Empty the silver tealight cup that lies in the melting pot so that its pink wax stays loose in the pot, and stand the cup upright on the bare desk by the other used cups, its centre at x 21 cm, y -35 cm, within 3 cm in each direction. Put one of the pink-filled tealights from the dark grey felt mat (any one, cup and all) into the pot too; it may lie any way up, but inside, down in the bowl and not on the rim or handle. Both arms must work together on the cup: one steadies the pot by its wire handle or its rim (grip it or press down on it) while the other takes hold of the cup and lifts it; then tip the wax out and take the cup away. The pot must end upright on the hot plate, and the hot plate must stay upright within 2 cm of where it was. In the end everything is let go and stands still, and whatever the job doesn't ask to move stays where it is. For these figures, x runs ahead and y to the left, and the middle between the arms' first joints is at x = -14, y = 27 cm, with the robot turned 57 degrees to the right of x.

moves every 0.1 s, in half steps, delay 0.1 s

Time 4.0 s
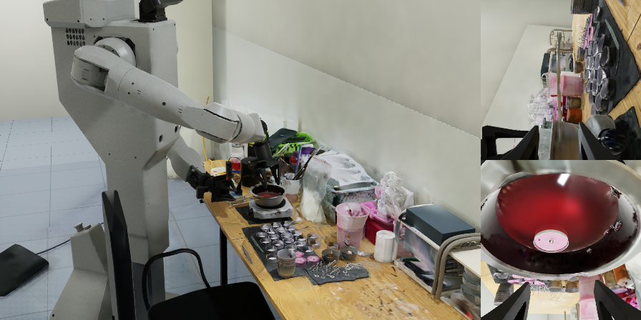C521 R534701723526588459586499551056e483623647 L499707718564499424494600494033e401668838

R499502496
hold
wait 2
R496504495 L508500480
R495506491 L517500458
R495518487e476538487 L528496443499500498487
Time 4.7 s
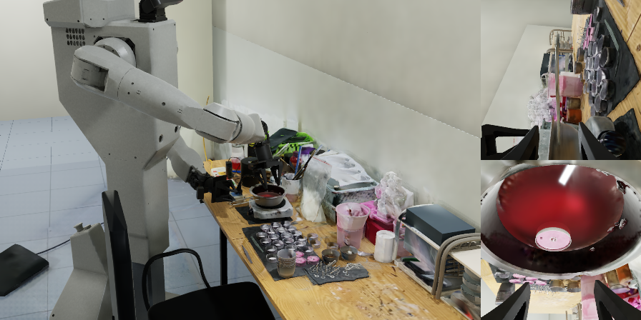C521 R534701721525588459586499550056e482625646 L500708714564500423493600494033e402669835

R493530488e468554488 L536492442499500498487
R485552493 L532494459499500498494
R485558495 L523494475
R497548499e471552508 L509498490
R501538502e469556509
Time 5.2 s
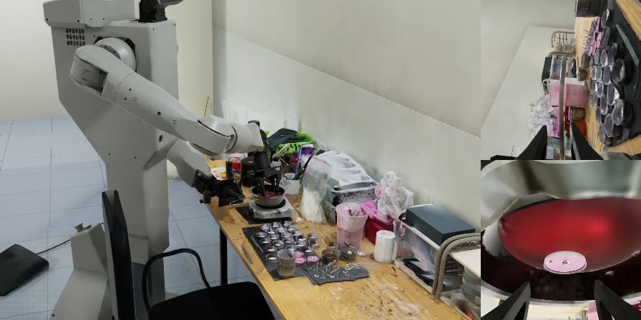C521 R533710719526587459586499551056e477634646 L507706705564497424495600493020e406675828

R493532505 L496504499
R490524502 L496504499
R500508500e482526502 L497504499501500502481
Re479530501 L497502499501500502481
R496508501 L497500499500500500494
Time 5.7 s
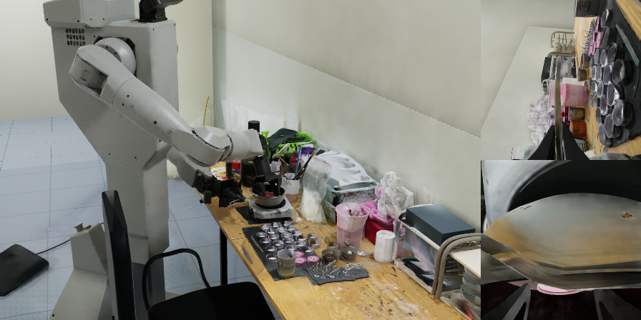C521 R534713720526588460586498551056e473641647 L507707705564499423494600494004e406675828

R491510499
R496504499500500500474
R497502499500500500474
R500500500500500500487
R500500500500500500492e494510500
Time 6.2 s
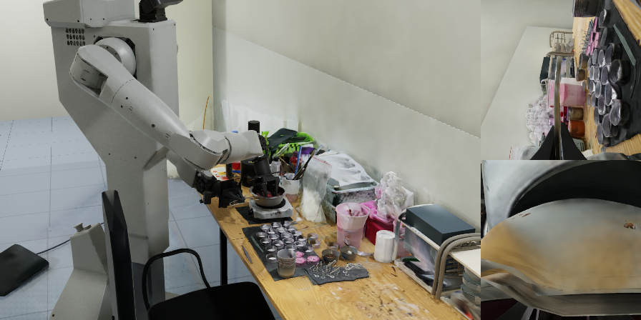C521 R532714720525588459586499550038e471644647 L506707705564499424494600494004e406675828

R500500500500500500492e494510500
R498502501500500500492
hold
hold
R499482503508500504490
R498466505513500506490
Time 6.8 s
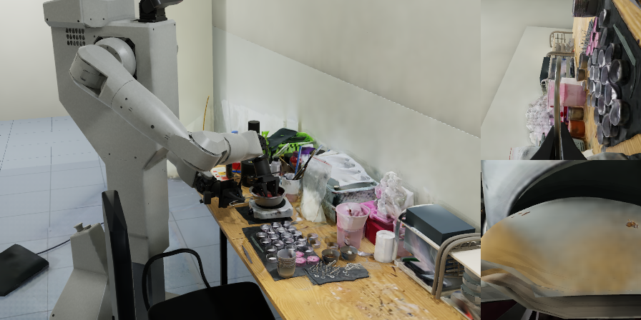C521 R532714720524588460586499551038e470644646 L506707705564499424494600494004e406675828

R498458505523504511490
R500460506531506514490
R499468509544510520490
R491482512550512526490e471512462
R485490512553512528490e467514463
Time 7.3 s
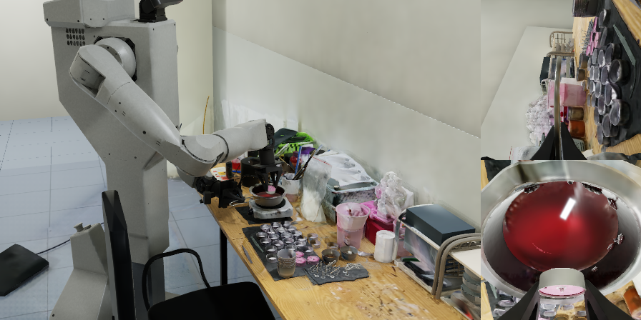C521 R531703725507599492590497544038e466647640 L506707705564499424494600494004e406675828

R491486510553512528490
R498484513556514524490
R491496516556512526490
R482506519558508526490e450542491
R483508523559508523490e449542495
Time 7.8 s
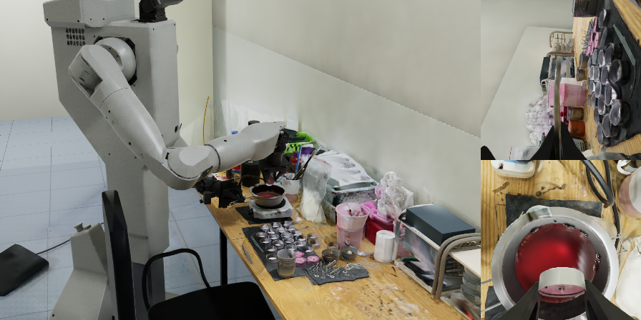C521 R530698730486589543594498535038e455655637 L506707705564499424494600494004e406675828

R490504519559510521490
R494500519560510519490
R487506524561508520490
R485508529561508520490
R486506531561508520490
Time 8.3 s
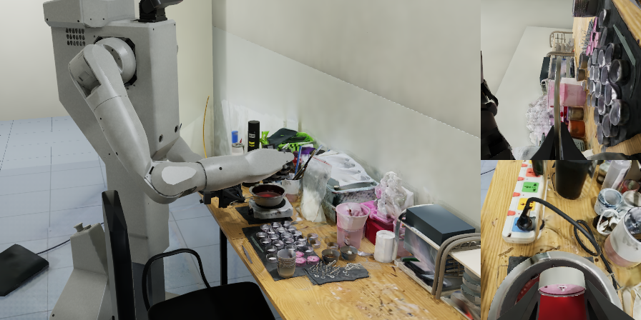C521 R529697734478551583596498527038e444666640 L506707705564499424494600494004e406675828

R485500535563506520490
R488498532556506518490
R492500531546506515490e484524544
R493500522533504509490e493512528
R498498511521502505490
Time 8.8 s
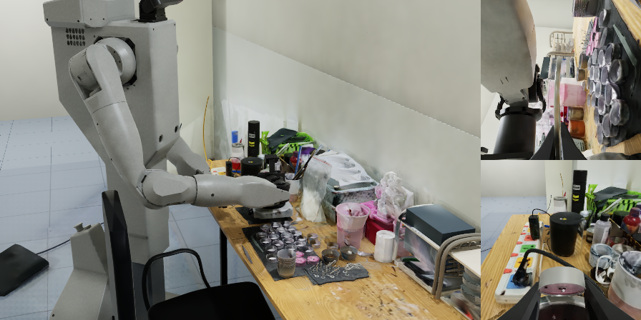C521 R526697740479506598598501521038e437674651 L506707705564499424494600494004e406675828

R502496506510500503490
R502496506
R501496504
hold
hold
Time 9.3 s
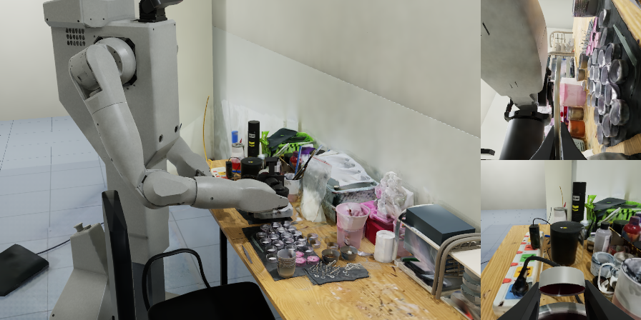C521 R526696741479502598598501521038e438673651 L506707705564499424494600494004e406675828

R501496502
hold
R514498474486498490490 L500500500500500500527
R526500448470494481490 L501502502500500500527
R541496413455490470490 L501502502500500500519
R555492388446488464490
R555496382442488464490e556418403 L496500508
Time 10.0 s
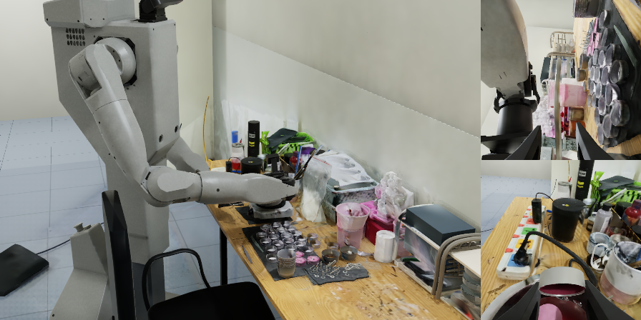C521 R532697728475532592595490529038e444666643 L506707705564498423495600494029e406674828

R556496384442488464490e552414409 L490500514
R557508383437486461490e548416423 L477502530
R564514377434486458490e542420436 L468500541
R571518380436486458490 L463494552
R570518389441486460490 L460486553
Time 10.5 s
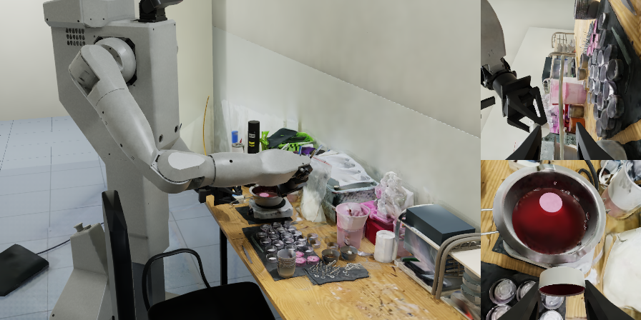C521 R546701701484580558586482549038e455649627 L500706711564498423495600493029e402670833

R564524400444488463490 L463474545
R556532403445486465490 L469472539
R556532403445486465490 L481476528
R559528398443488466490 L487484522
R561524399445488465490 L496492512
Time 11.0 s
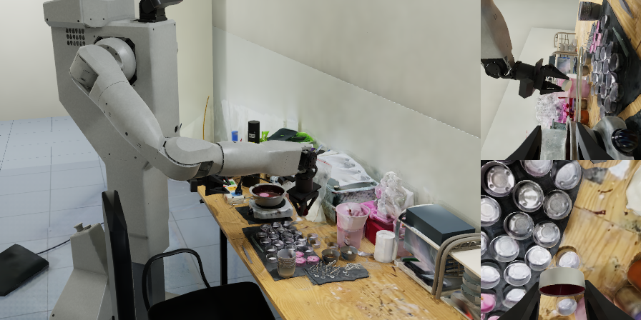C521 R561709677510599509572486568038e460639622 L493700719564499423495600494029e397663842

R560524402445486465490 L500498506
R551528411450488469490e512478493 L503500503
R543528425459492475490e511486500 L505500502
R531526450472496482490 L505498502
R521524475485496488490 L505500502
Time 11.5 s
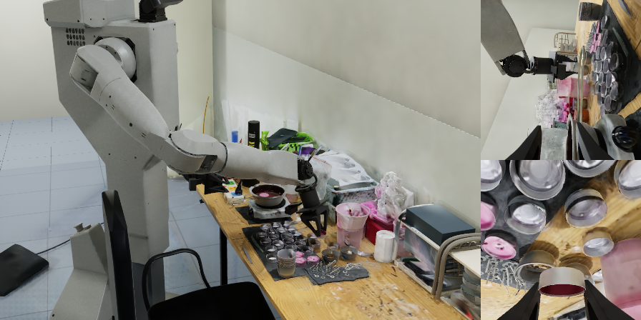C521 R572717655535589472563500577038e462635621 L492700720564499423494600494029e397662843

R509526497494496496490 L503500503
R501528502
R499524503e493522515
R498520501e491522510
R494516502
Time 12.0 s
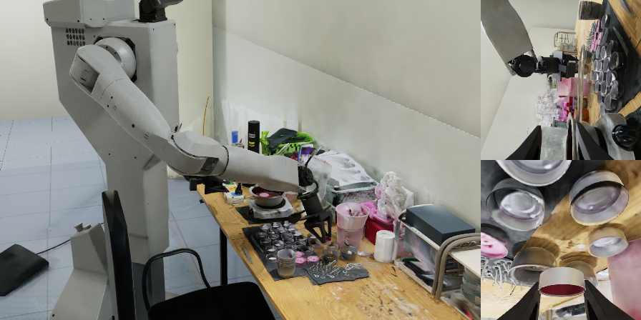C521 R574721655537588471563499578038e463638623 L493700720564499423494600494029e397662843

R494510502
R498504501
hold
R496512499500496500490
R493524498500494500490
R490532495500494500490
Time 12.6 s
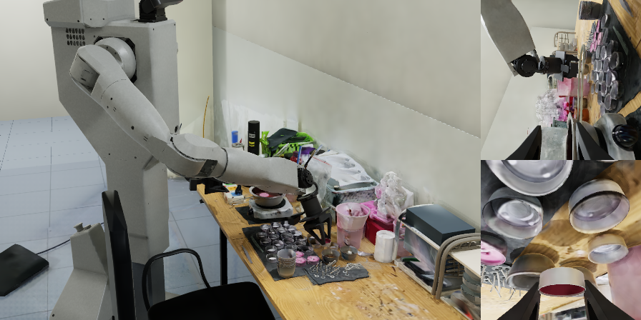C521 R574722656539588472561499579038e462639624 L493700720564499423494600494029e397662843

R489538493
R492536496
R496532495
R499524504
R498516505e493518511
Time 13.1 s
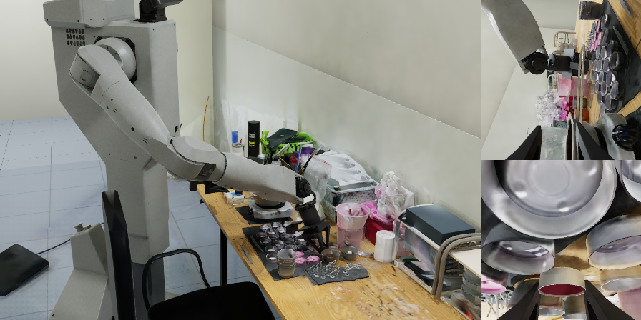C521 R573730654539588472560499580038e461642625 L493700720564499423494600494029e397662843

R499510503e492516507
R494510502
R496506499
R497504497
R497506499500498500514
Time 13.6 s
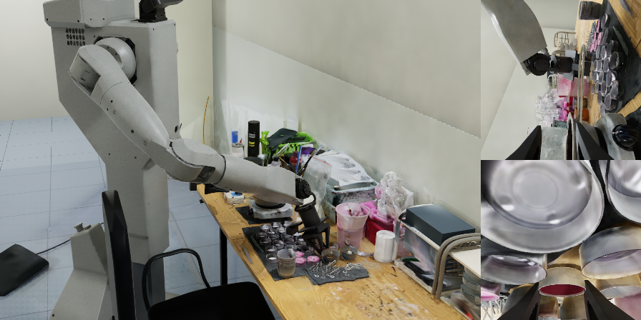C521 R574730655539588472560499580038e460643627 L493700720564499423494600494029e397662843

R497506499500498500507
R497504497
hold
hold
hold
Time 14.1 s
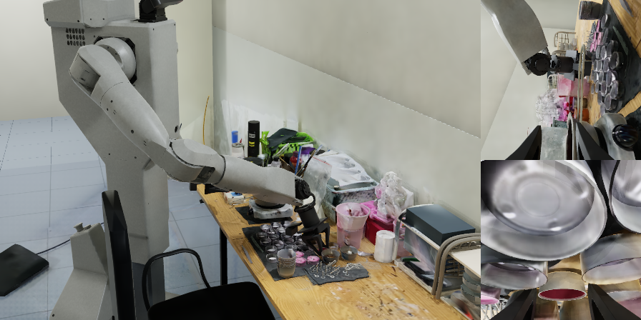C521 R573731655539588472559499581045e460643625 L493700720564499423494600494029e397662843

R500482500
R497464499
R479448495499486504500
R467438486501474508500
R441440473502458512500
R421454465504446516500
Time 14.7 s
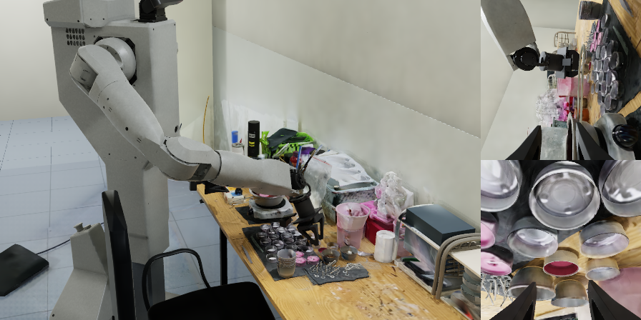C521 R567720657539590481543501590045e455638615 L493700720564499423494600494029e397662843

R405472462502436518505
R401480462502432518505e427456412
R410490465502440516506e435468432
R423502469501452515500
R451514482501468508500
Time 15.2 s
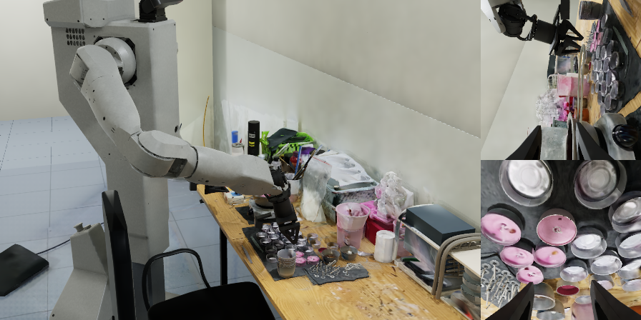C521 R544719650528596503489501599050e442629598 L493700720564499423494600494029e397662843

R476516492501482504500
R496518499500494500500
R504520499
R504518501
R499516504e495520508
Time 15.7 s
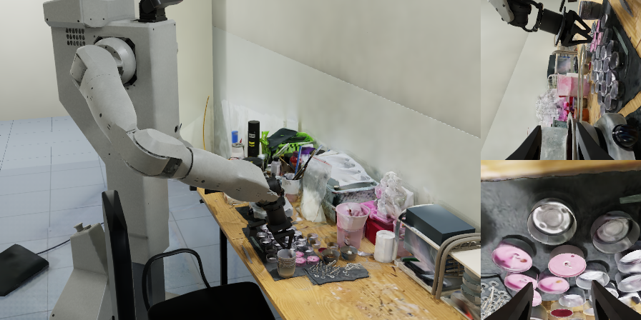C521 R540723648526596504481501598050e440628596 L493700720564499423494600494029e397662843

R498510507e494518506
R498506507
hold
R503498501
R503498503
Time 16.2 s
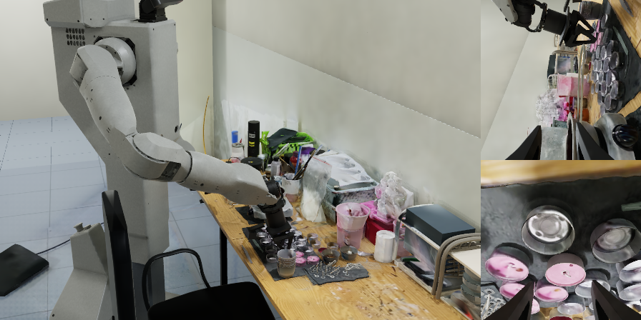C521 R540725649526596505481500598050e439630597 L493700720564499423494600494029e397662843

R503498503
R503506503
R502514506
R502522506
R498528505
R495526504
R496518501
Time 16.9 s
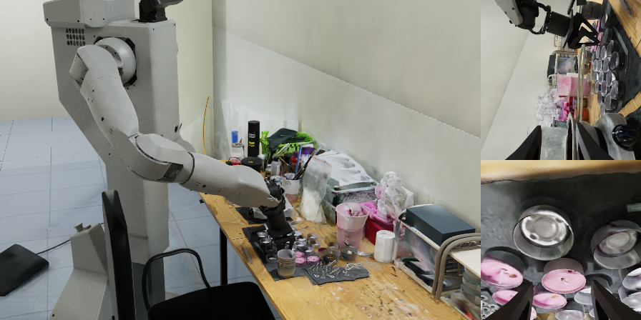C521 R540729650526596505480500598050e440631598 L493700720564499423494600494029e397662843

R498508501
Re495510504
Re494510502
R496506501
R497504499
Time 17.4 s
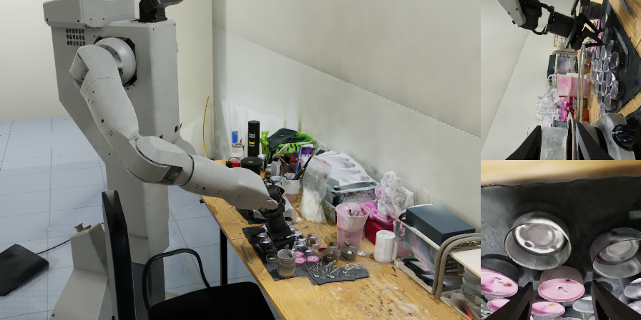C521 R541730650527596505481500598050e440633599 L493700720564499423494600494029e397662843

hold
hold
hold
R500500500500500500478
R500502500500500500478
R499480503500500500489
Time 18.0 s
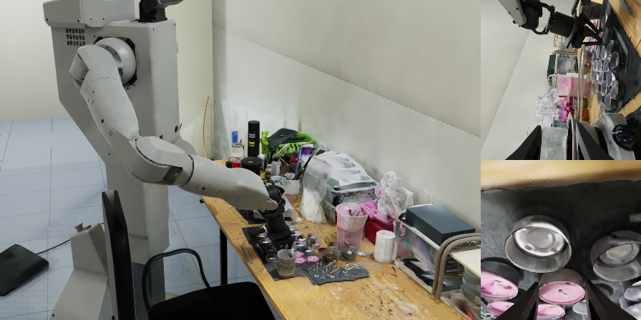C521 R541730650527596505481500598036e440633598 L493700720564499423494600494029e397662843

R499456504500500500493
R498432530502502499493
R503418550502504499493
R499418592502506499490
R495424621500506500490
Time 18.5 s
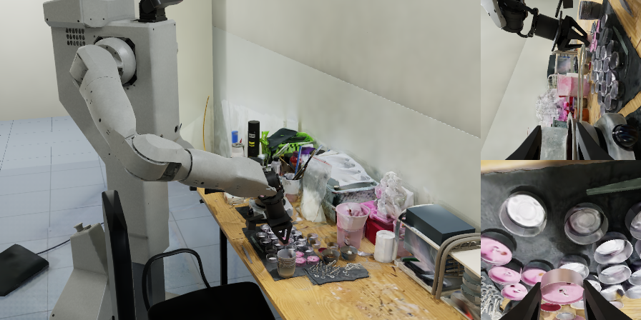C521 R540716657526597502485502599036e442631599 L493700720564499423494600494029e397662843

R492426652504504499504e557492534
R491428661504506499500e569490543
R495428651502506499490
R502430651503506497490
R498450652501504497504
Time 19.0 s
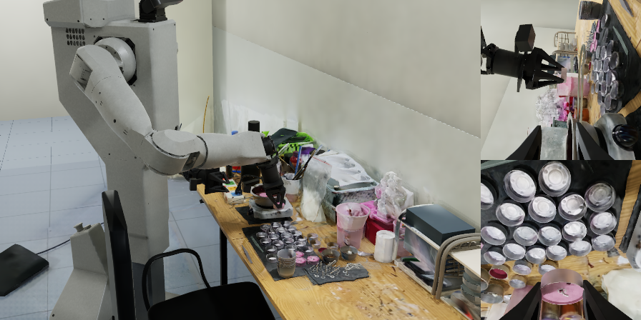C521 R538699692526597501493501600036e454632610 L493700720564499423494600494029e397662843

R490468655502504499500
R490484646503504501490
R487496634503502501490
R492510590502502499504
R493518558
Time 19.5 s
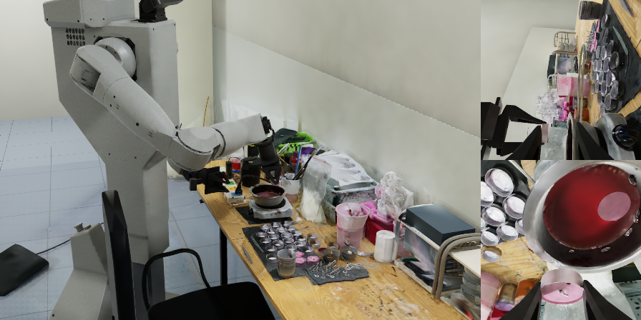C521 R536695725527596502496499600036e466637628 L493700720564499423494600494029e397662843

R497528520499502503490e494530525
R499530504e488530515
R496524501500502500504
R498514501
R501504502500500500490
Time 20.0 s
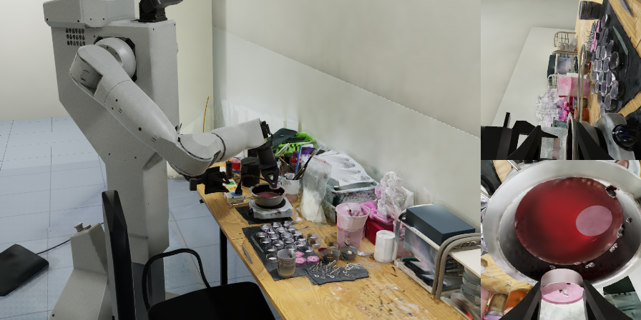C521 R535702727526596501498500600036e466642633 L493700720564499423494600494029e397662843

hold
R501498502500500500504
hold
R501498502500500500490
R501514504
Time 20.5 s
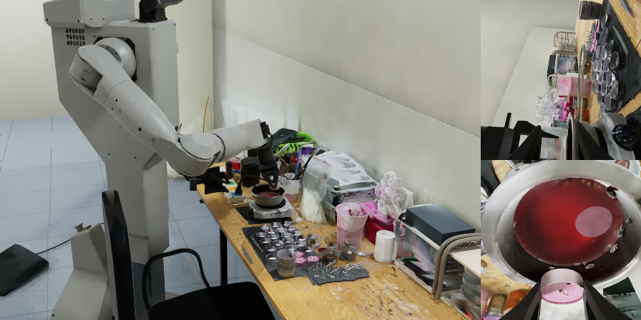C521 R535702727526596500498500600036e466642633 L493700720564499423494600494029e397662843

R504528505500500500504
R504542505
R499554504500498500490
R497548503
R498538501499500503504e481530513
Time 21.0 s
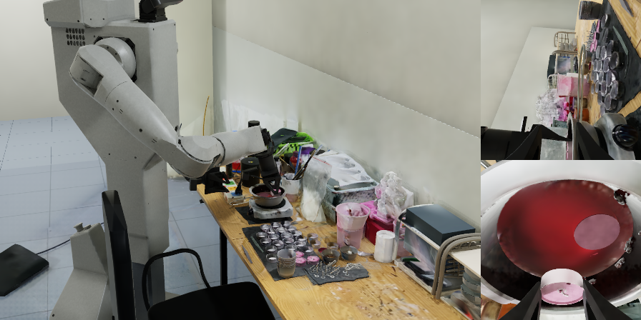C521 R536711727527596501497500600036e465645635 L493700720564499423494600494029e397662843

R500522500e483528512
R497518503500500500490
R496510501
R498502501500500500504
hold
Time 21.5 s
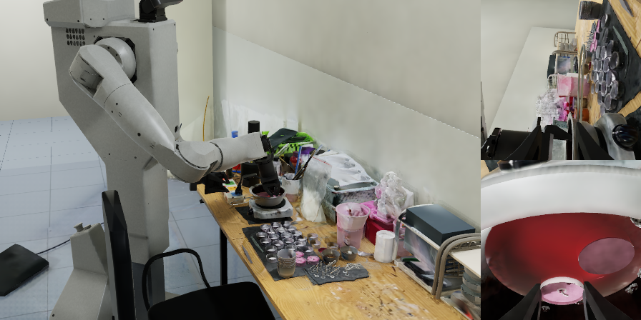C521 R536714727527596500498500600036e463648637 L493700720564499423494600494029e397662843

R500500500500500500490
R500500500500500500514
R500500500500500500509
R500482500500500500505
R500466500
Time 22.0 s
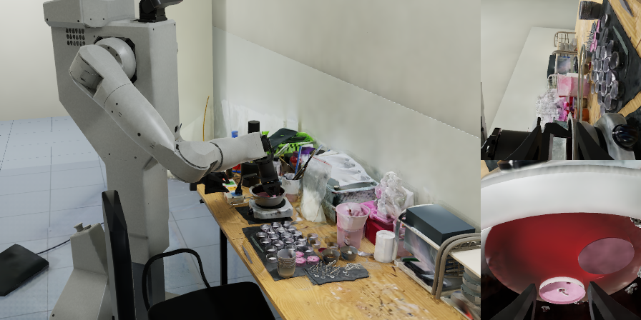C521 R536714727527596500498501600045e463648637 L493700720564499423494600494029e397662843

R498440501
R501422497
R497416492
R490418491
R491438493
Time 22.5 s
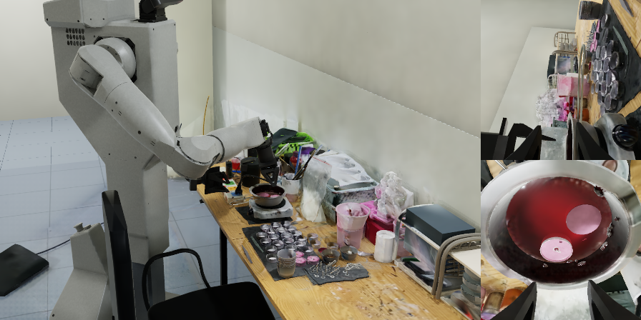C521 R534696728526596501497500600044e465644635 L493700720564499423494600494029e397662843

R494456494
R498480494
R500496494
R500500494
R500500494
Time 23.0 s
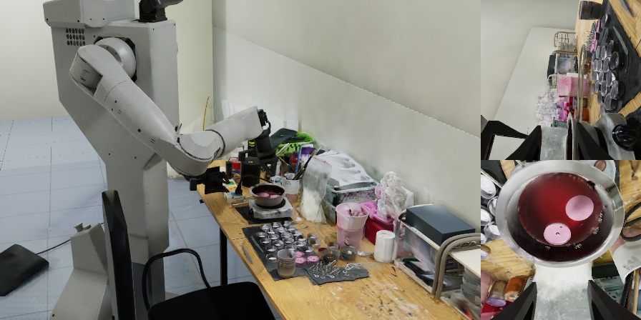C521 R533691728527596501496500600044e466641633 L493700720564499423494600494029e397662843

R500502494
R500502494
R501500496
R501500497
hold
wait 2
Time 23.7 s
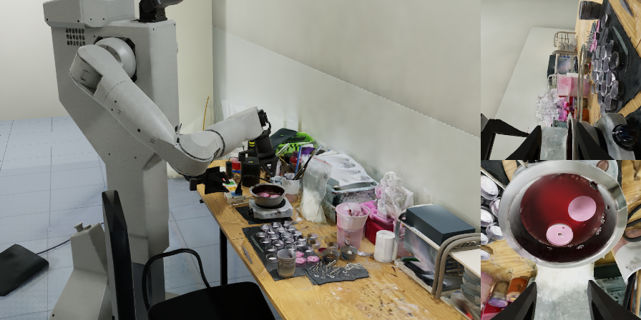C521 R533691728527596500497500600044e466641633 L493700720564499423494600494029e397662843

hold
hold
hold
hold
hold
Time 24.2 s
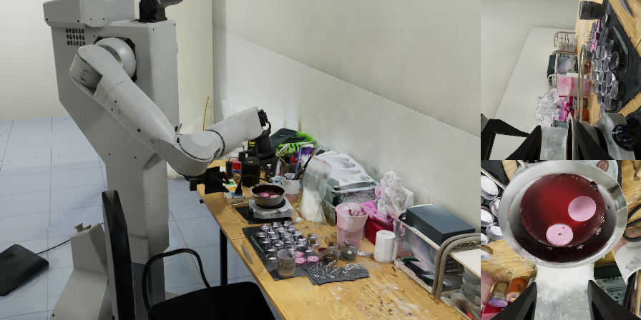C521 R533691728527596500497500600044e466641633 L493700720564499423494600494029e397662843

hold
hold
hold
hold
hold
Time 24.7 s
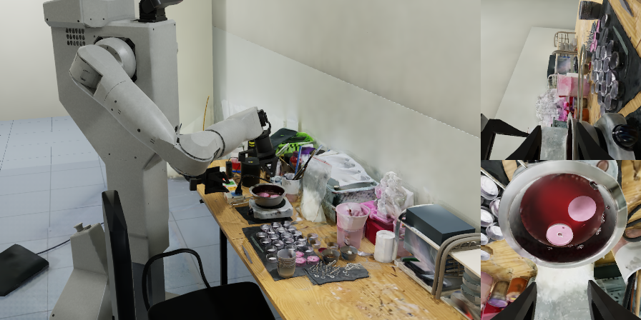C521 R533691728527596500497500600044e466641633 L493700720564499423494600494029e397662843

done
